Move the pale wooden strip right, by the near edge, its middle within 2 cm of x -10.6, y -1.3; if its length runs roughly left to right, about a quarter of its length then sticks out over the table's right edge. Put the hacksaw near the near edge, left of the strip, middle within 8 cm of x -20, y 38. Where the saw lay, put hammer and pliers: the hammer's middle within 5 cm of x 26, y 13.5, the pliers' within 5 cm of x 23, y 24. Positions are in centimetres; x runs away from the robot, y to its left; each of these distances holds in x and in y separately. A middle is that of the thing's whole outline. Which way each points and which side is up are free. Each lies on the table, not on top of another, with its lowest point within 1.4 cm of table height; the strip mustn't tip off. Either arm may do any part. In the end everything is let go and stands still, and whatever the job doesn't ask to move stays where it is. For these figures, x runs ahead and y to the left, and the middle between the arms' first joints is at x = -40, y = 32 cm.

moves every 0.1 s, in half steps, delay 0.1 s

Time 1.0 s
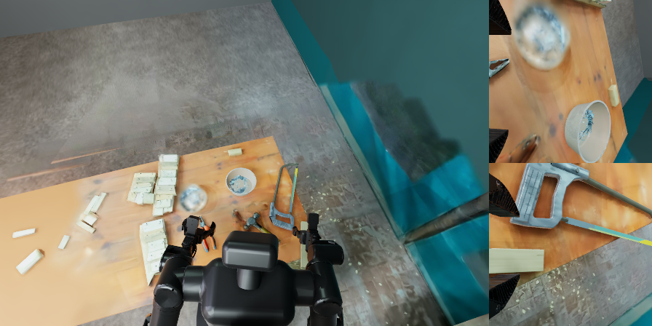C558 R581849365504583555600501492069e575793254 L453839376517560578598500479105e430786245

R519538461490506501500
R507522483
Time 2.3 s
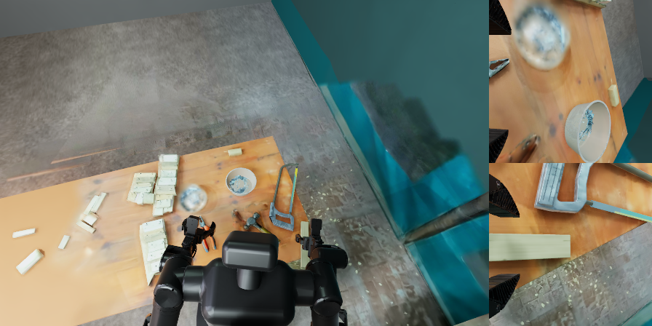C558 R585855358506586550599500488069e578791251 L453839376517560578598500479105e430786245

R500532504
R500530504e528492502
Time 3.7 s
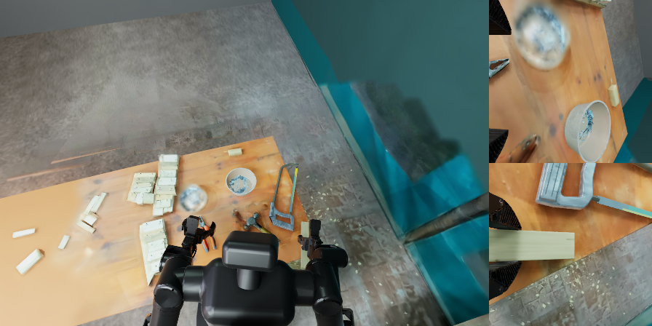C558 R585859359505587549599500489038e584790252 L453839376517560578598500479105e430786245

R501464508e517496507
R501482510e520494504
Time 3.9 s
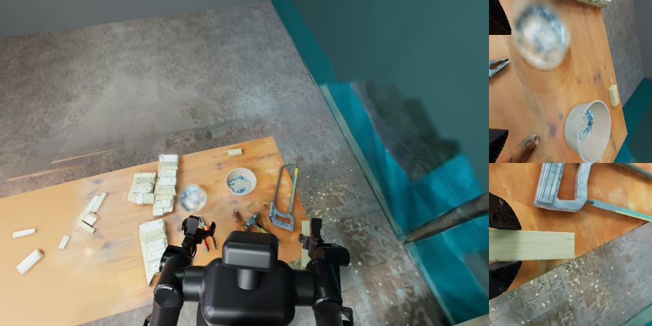C558 R585855359505587549599500489038e583790252 L453839376517560578598500479105e430786245

R506496504
hold
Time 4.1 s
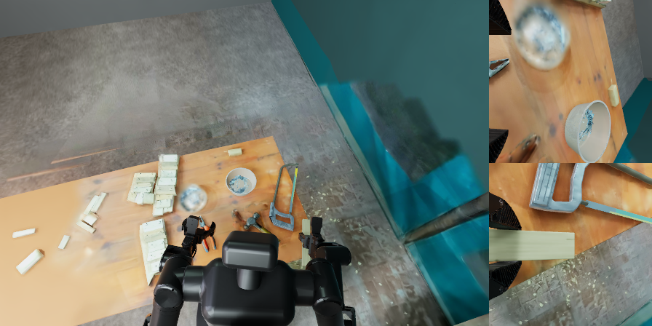C558 R585854360505587550599500489038e585790253 L453839376517560578598500479105e430786245

hold
R502480502500498500490 L500508494494492502495
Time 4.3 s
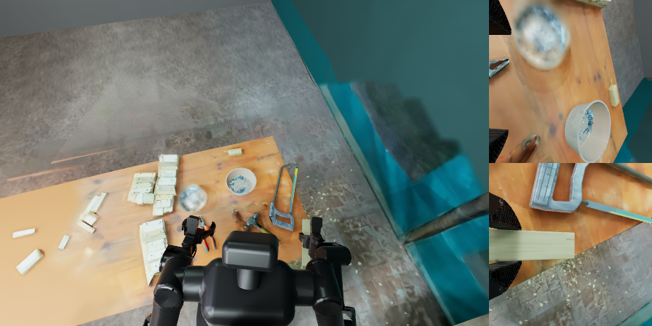C558 R585854360505587550599500489038e585790253 L453839376517560578598500479105e430786245

R506462502 L501516488488484501495
R523482512502490498490 L510524479480472500491e541518515
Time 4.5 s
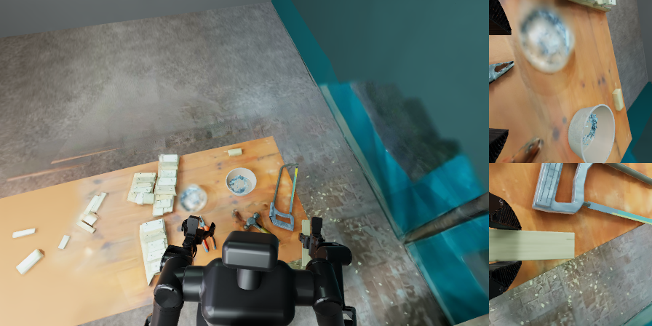C558 R585852359505587549599500490038e586790253 L452841375513563577599501483104e432787245

R533512519502484500490e586462503 L510534473474460502492e562524525
R528552504498490498490e572464498 L518532473472462498490
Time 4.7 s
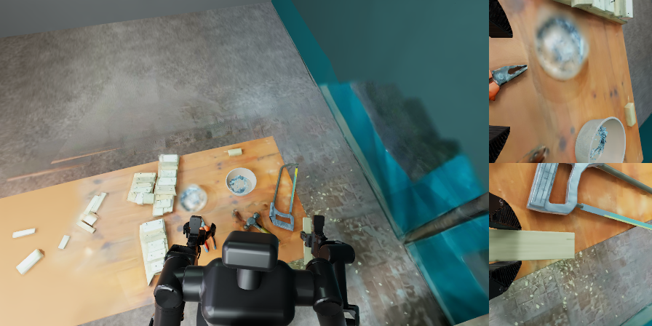C558 R587850361502586551600501494038e590788254 L451844372502570572600501496099e437789247

R512572495 L518526477474464494493
R493564489 L512524479476464494490
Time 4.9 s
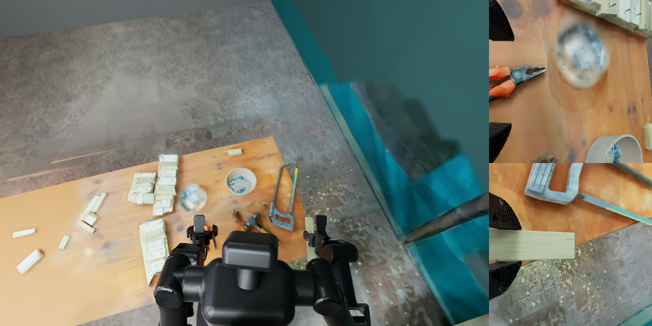C558 R591856362502586551600500496038e596785254 L453848369494577564600500509094e445791250

R496542494 L502532476476466496493
R498518500500498500531 L502534480480474494495
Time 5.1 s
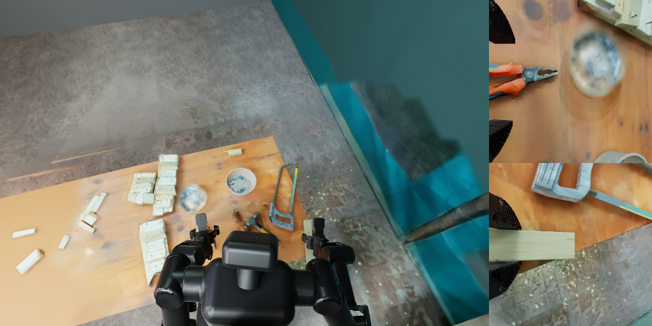C558 R590861361502587550600500496038e597785254 L454850366487582556598500522089e447793254

R498508500500498500531 L501532488486480495500
R498502502500500500529 L498520494492488497500
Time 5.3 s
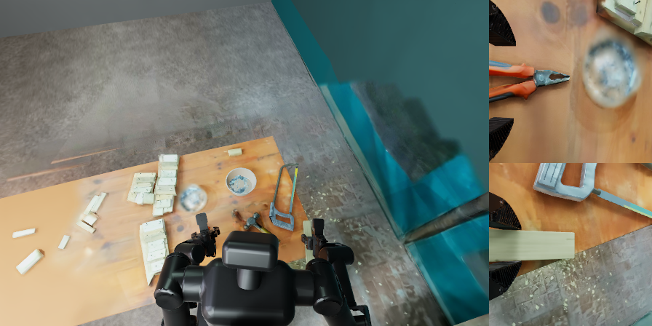C558 R590863361502587550600500497046e597785254 L454854364485586549595500530086e447794257

R498502498500500500514 L500508498
hold
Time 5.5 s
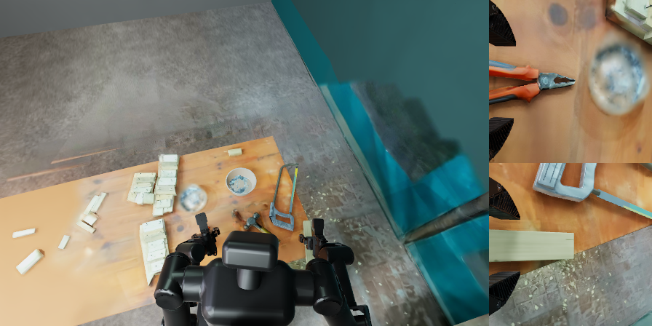C558 R590863361502587550600500497065e597785254 L454855363484587547594500533086e447795257

hold
hold
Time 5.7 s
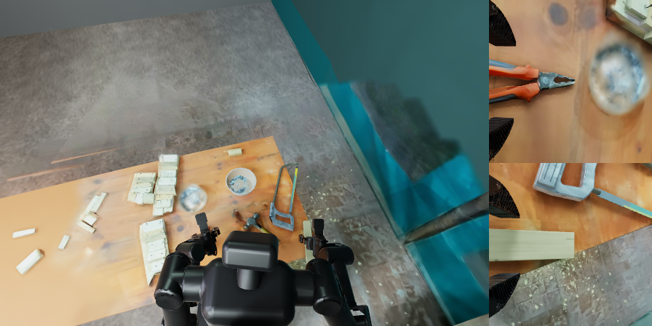C558 R590863361502587550600500497067e597784254 L454855363484587547594500534086e447795258

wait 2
R500480500 L500514502
R500462500 L502526504
R493432511502488500500 L502530504500500500500
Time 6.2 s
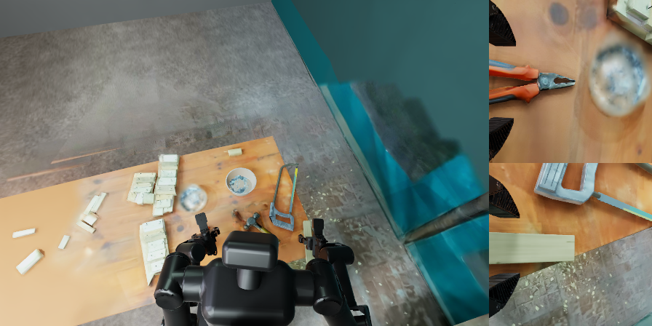C558 R589861361501587550600500498067e598784254 L454857364483587547594499534086e447795258

R482416519502474500500 L500528504e455500508
R469430538502454498510 L500524504e445500512
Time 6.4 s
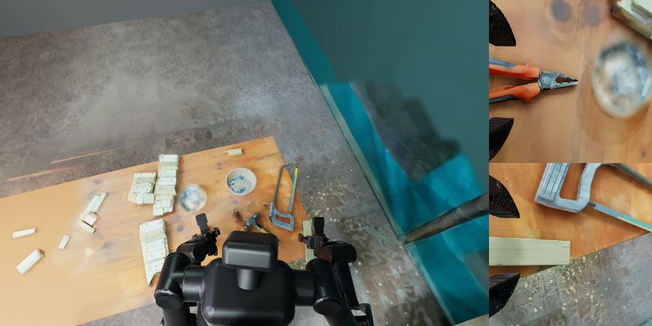C558 R587855361497587549600501504067e600783255 L454860364484587547594499535086e445795258

R456454547502438498510 L496524504
R448480546502432496517 L502514502500500502460
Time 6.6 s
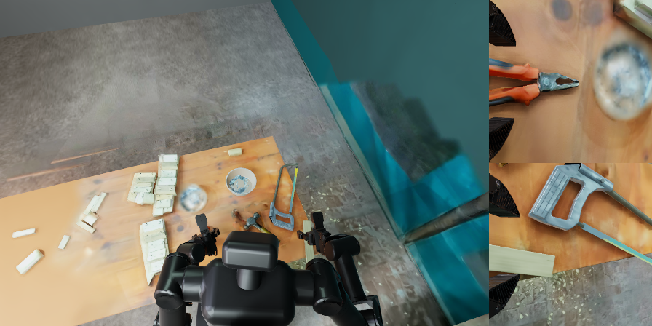C558 R583848365488587548598502522072e608779260 L454862365483587547594499535086e440795259

R450494542500432496512 L502506500500500502460
R447504540500432498518 L502502500500500500460e455496510
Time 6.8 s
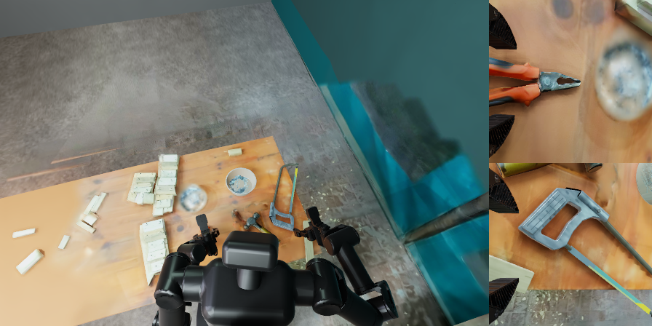C558 R577847369476586545589501545080e618772269 L454863365483587547594500535070e439795260

R450504544500432496513 L502502500500500500460e445496514
R448512542500432496518 L498502500500504502460
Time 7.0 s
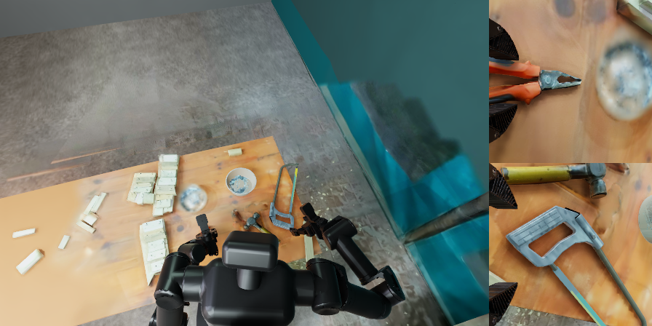C558 R571847373466586538575501566089e623766279 L454863365483587547593499536054e436795261

R446514546502432498513 L504502498500502500460
R453528540500440500509 L500482498500500500460
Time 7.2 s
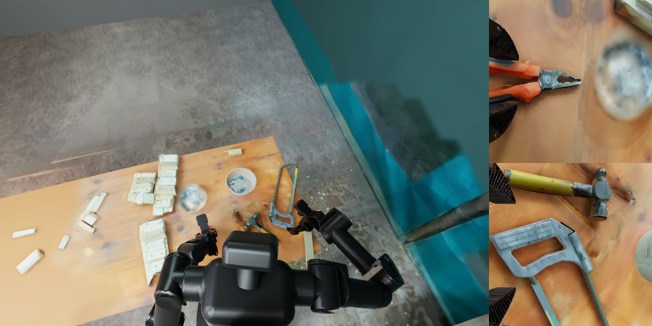C558 R566848377459587528557500582099e624764288 L454863365483587547594500535054e434794261

R457538539500446500500 L500462498e455492512
R469540530500462500500 L496446504e449492516
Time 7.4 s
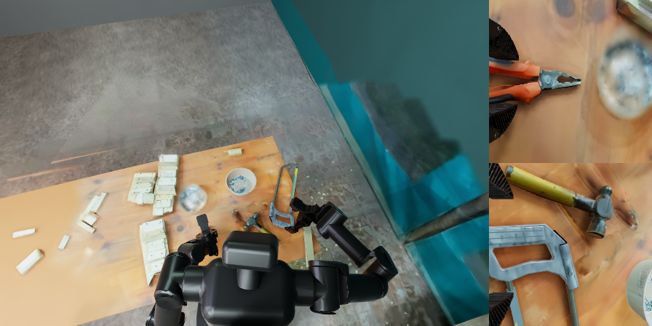C558 R561851380453586518538500593105e621766295 L455862364483587546594500535054e433794261

R480536522500478500500 L493444509
R493520511500490498500 L500464506
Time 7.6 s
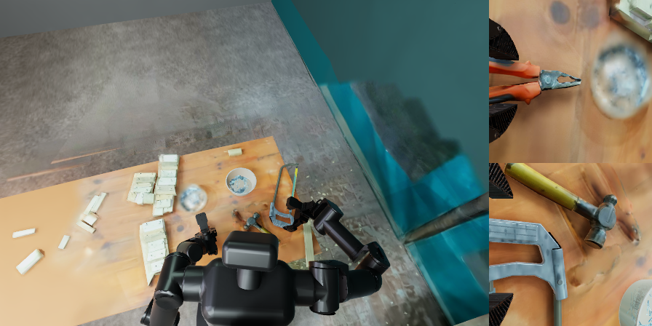C558 R558855382451586513526501597105e618768300 L454857364483587546594500535054e429794262

R496506506 L496484506
R498496506 L496496502
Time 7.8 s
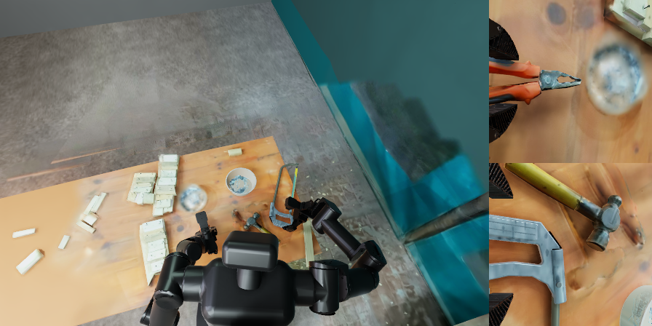C558 R557857383452587511523501597105e616769302 L455854365483587547594500535054e429794263

R498498504 L498496502
R500498504 L498496502
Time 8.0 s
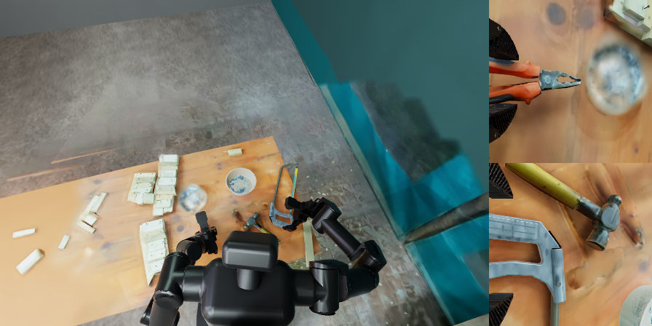C558 R557857383452587511523500597105e616769302 L454854365483587547594500535054e429794263

L498496502
L500496502
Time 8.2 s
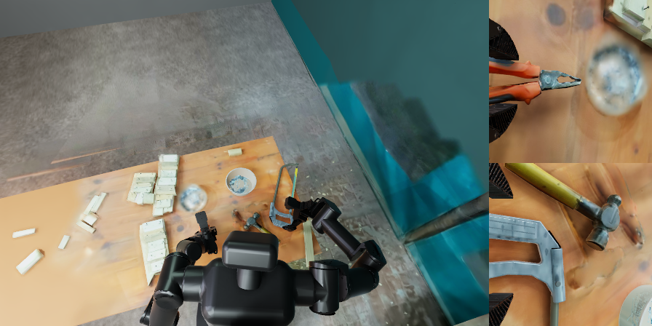C558 R557857383452587511523500597105e616769302 L454854365483587547594500535054e429794263

hold
hold
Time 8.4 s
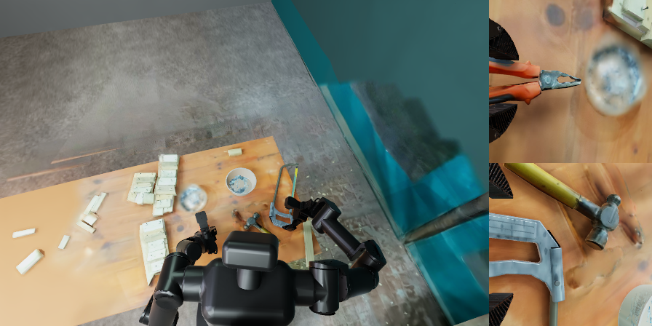C558 R557857383452587511523500597105e616769302 L454854365483587547594500535054e428793263

hold
hold
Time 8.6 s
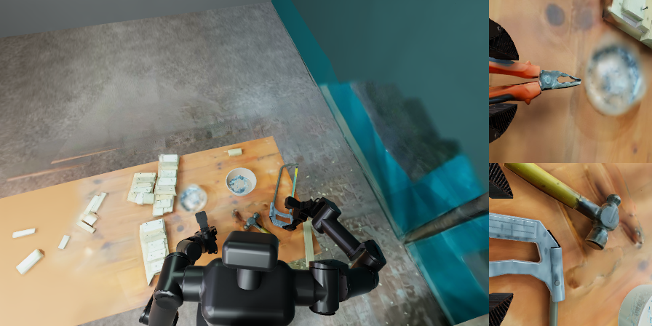C558 R557857383452587511523500597105e616769302 L454854365483587547594500535054e428793263

hold
L507486507500498500490
L517474513500496500490
L549466538500488498490
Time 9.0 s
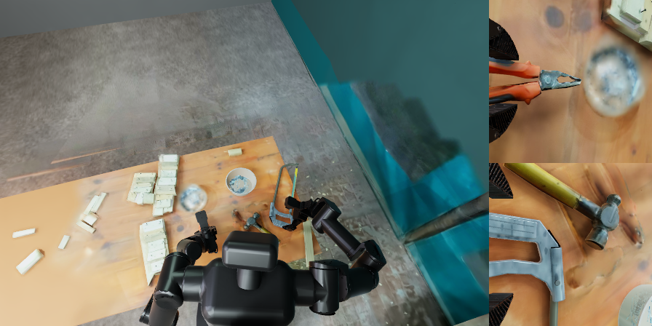C558 R557857383452587511523500597105e616769302 L454852365481587546593501536054e430794264

L570466554500482498490e565526567
L598480572502478496490e581524589
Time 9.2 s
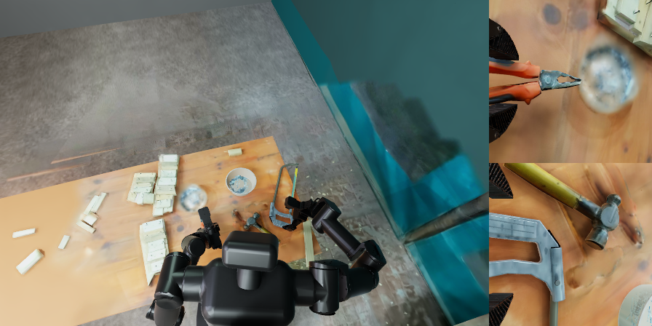C558 R557857383452587511523500597105e616769302 L459849369479587545591501541054e435796269

L608494581502476498490
L608526573500478498490
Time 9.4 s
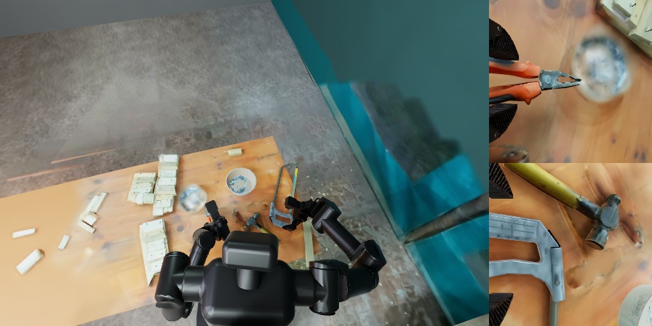C558 R557857383452587511523500597105e616769302 L468847377475586544587500549054e443798277

L593550566498480498490
L551570536498490502490e506494571
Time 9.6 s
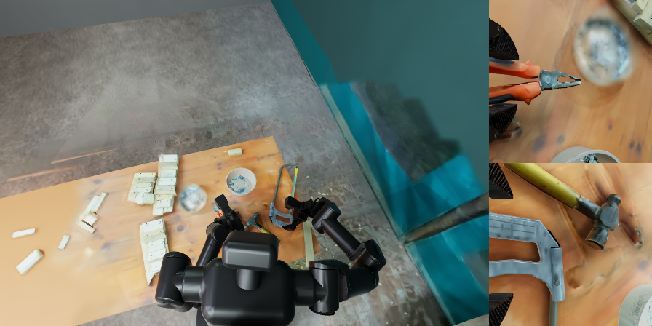C558 R557857383452587511523500597105e616769302 L478850384472587542582499557054e451799286

L523568516
L502556500
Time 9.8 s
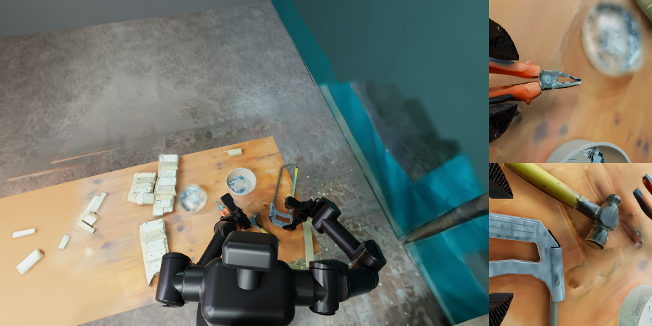C558 R557857383452587511523500597105e616769302 L483857388471587541581499559054e452798292

L500540496
L500518500500500500532e476498520
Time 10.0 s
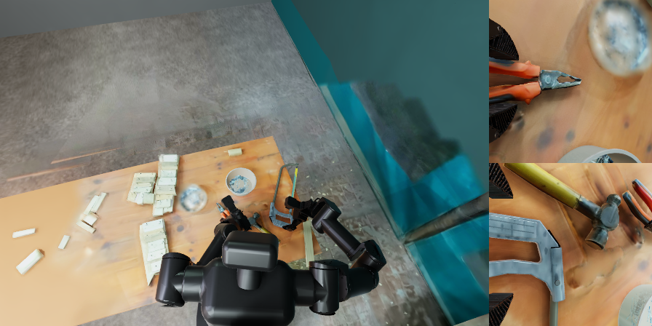C558 R557857383452587511523500597105e616769302 L482862387471587541581500559054e451798293

L502508498498500500532e470496524
L498502502500500502529
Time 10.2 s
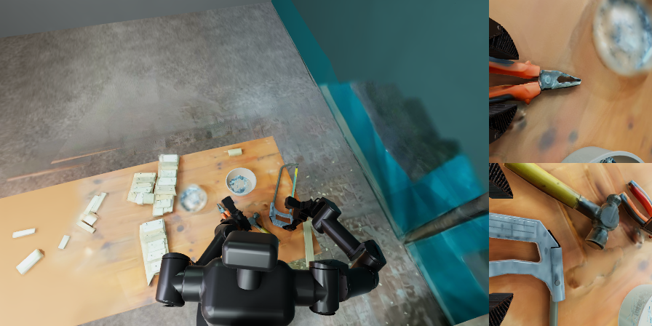C558 R557857383452587511523500597105e616769302 L483863387471587540580499559064e450798294

L500506498500500500513
L498508496
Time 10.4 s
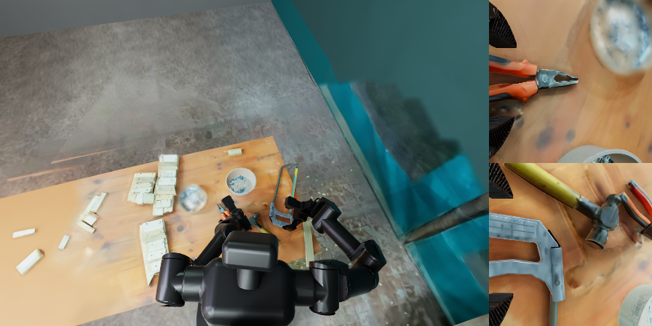C558 R557857383452587511523500597105e616769302 L483862388471587541580499559083e448798296

L498506496
L498504498
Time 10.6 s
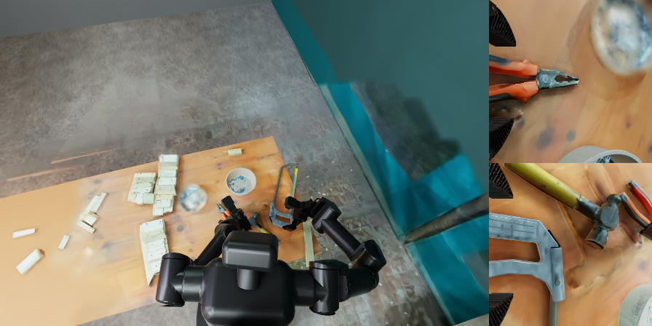C558 R557857383452587511523500597105e616769302 L483863388471587541580499559085e448798296

hold
hold
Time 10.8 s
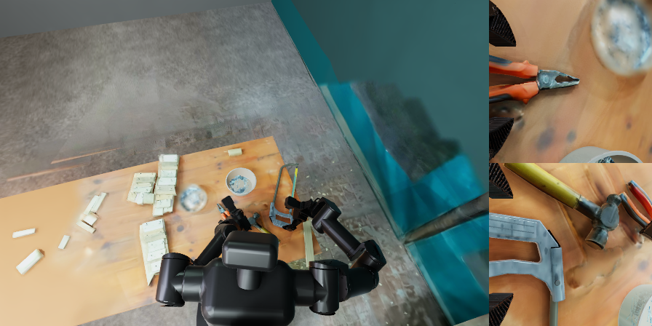C558 R557857383452587511523500597105e616769302 L483863388471587541580499559085e448798296

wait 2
R496510500 L500484500
R492520499 L500466500
R488526497 L490434501502502500500
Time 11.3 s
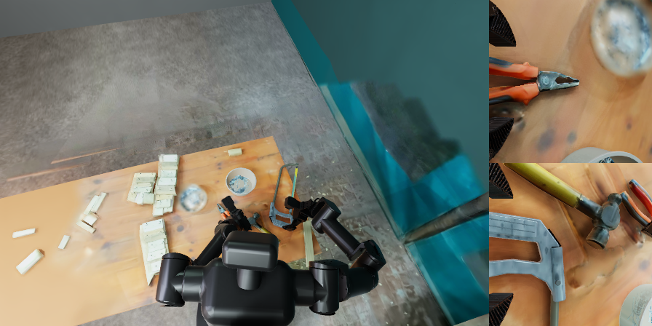C558 R557858384452587511523500597105e616769303 L483862387471587540581500559085e448798296

R490526497 L476412502e485502489
R492524497 L436410503506508502500e470504469
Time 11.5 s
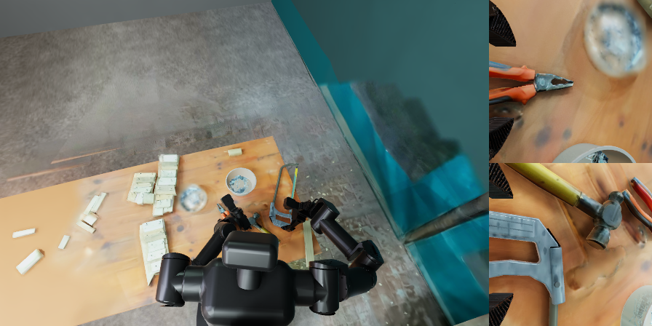C558 R556860384452587512523500597105e615770303 L481855387470587540581501558085e446798295

R494524498 L404420500506512500500
R494522498 L374434496508514503500
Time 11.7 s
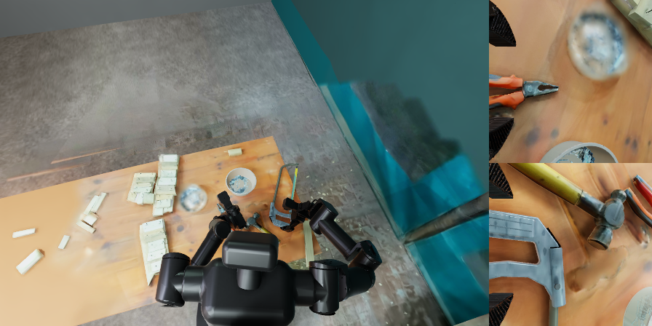C558 R555862384452587512523500597105e613771303 L475846387472586543584500554085e443798292

R494520498 L370438499510514505500
R496512498500500500460 L370442497509514507500
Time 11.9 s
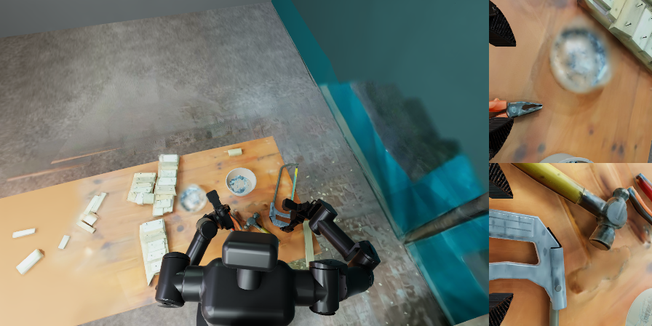C558 R555864384452587511523500597105e613772304 L462840386474585547587500550085e435797288

R498506498500500500460 L374438498508514505500
R500504498500500502460 L386440497508514503500
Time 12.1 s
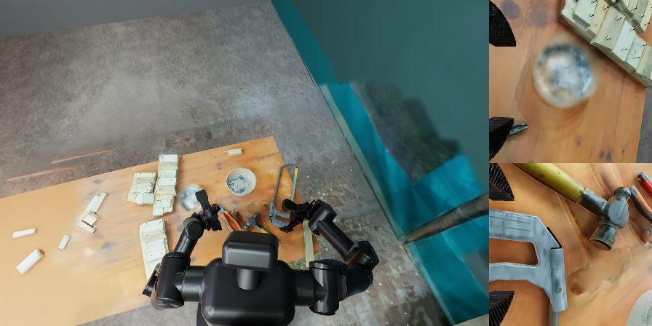C558 R555865384452587511523500597094e612773304 L450835386475583550590500544085e423794285

R498504498500500502460 L398442500508512503500
R500504496500500500460 L430456498506508502500
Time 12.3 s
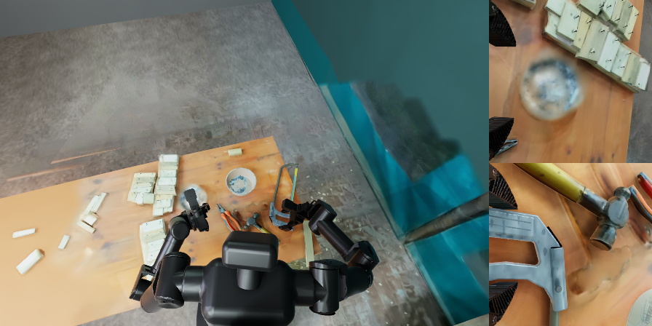C558 R555865384451587512523500597086e612773304 L439829386477582553592499540085e414790283

R500504496500500500460 L450464500504504502500
R500484496500500500460 L480482500
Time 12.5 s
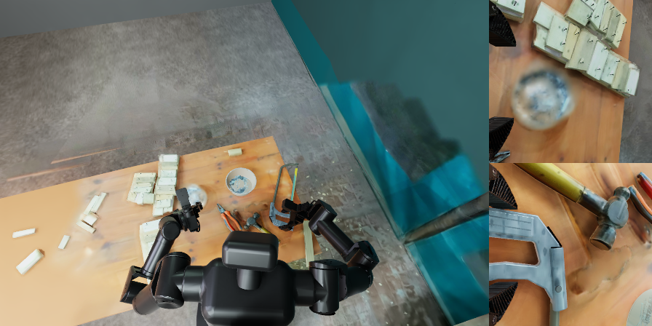C558 R555865384451587512523500597086e612773304 L433825386478581555593500538085e408787281

R500464496 L492490501
R498446502 L502496500
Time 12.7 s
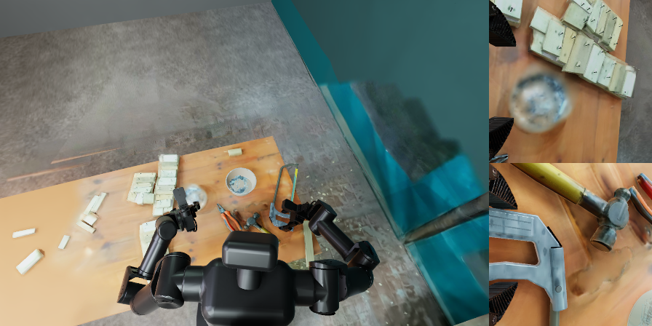C558 R555864383452587511524501597086e613772303 L430824386478580555593500537085e406786281

R497440510
R497458510
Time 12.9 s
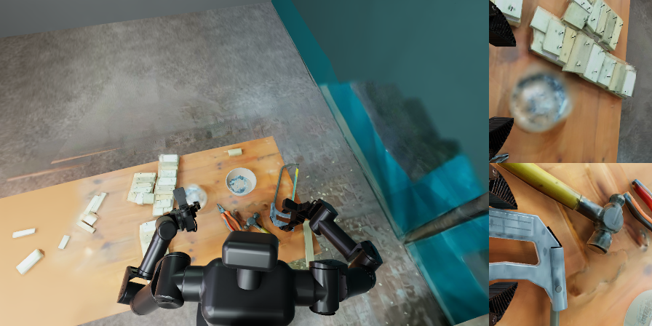C558 R555860382452587510524502597086e614771303 L431824386478580555593500537085e406786281

R499476512
R499488510
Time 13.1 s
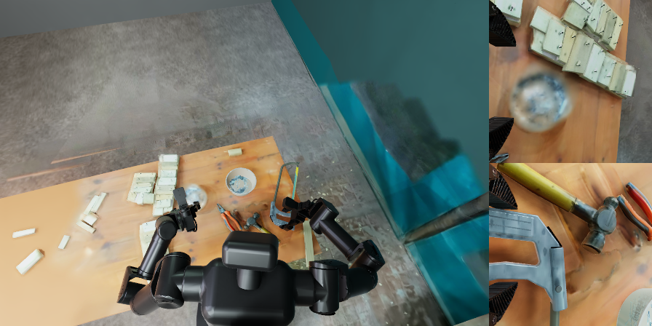C558 R555858382452587511523501597086e615770302 L431824386478580555593500537085e406786281

R499488510
R499488510
R499488510
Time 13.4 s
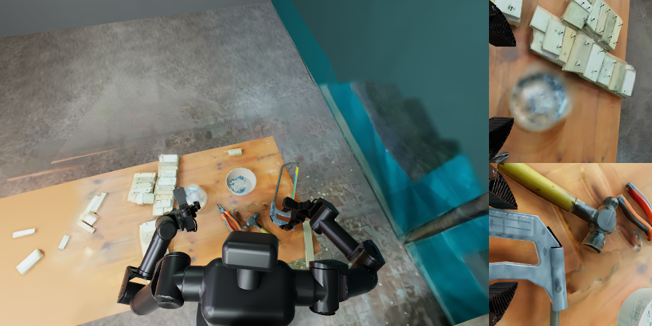C558 R555857382452587511523501597086e615770302 L431824386478580556593499537085e406786281

R499490508
R500494504
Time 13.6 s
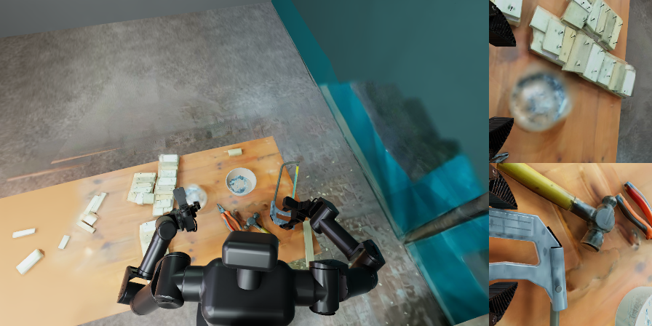C558 R555857383452587511524501597086e616770302 L431824386478580556593499537085e406786281

hold
hold
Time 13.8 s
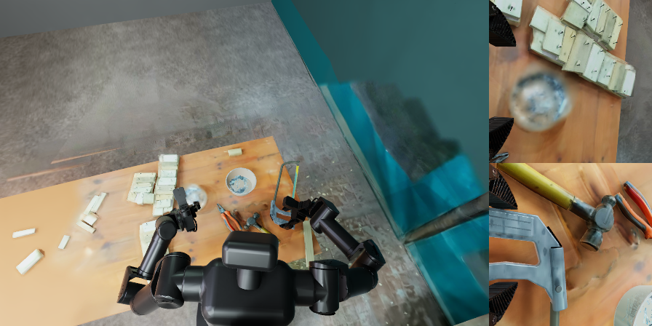C558 R555856383452587511523500597086e616769302 L431824386478580556593499537085e406786281

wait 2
R496484494500496500490
R493468487500490500490
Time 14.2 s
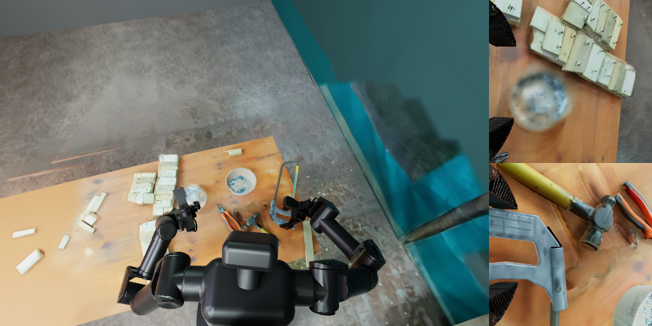C558 R555856383451587511523500597086e616769302 L431824386478580556593499537085e406786281

R484448475500474500490
R479436462500462500490
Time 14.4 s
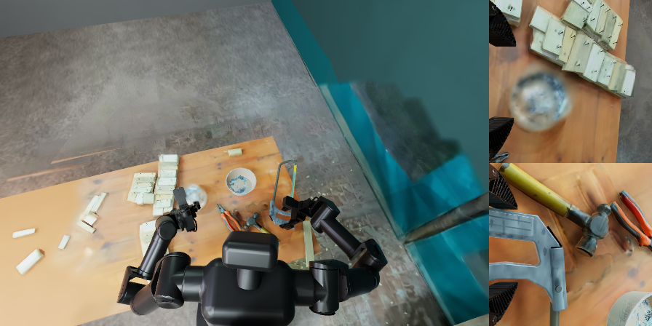C558 R553852381451587508517501598086e617767302 L431824386478580556593499537085e406786281

R472442450502452500490
R469456441502448498490
